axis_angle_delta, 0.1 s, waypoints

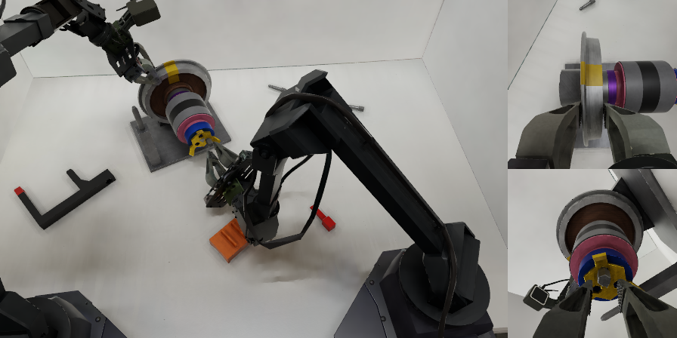R 352 17 103, 95 32 0, -20 62 -76, 20. L 514 124 182, 13 -47 -87, -96 -29 1, 23. Camera -119 -3 715, 56 -8 -83, -15 -99 -1

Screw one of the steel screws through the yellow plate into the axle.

right position: 0.0 0.0 0.0; rotation: -0.95 -0.31 -0.02 48.6; gripper: 1.9
left position: 0.2 0.1 -0.1; rotation: 0.64 -0.76 0.12 0.5; gripper: 0.1
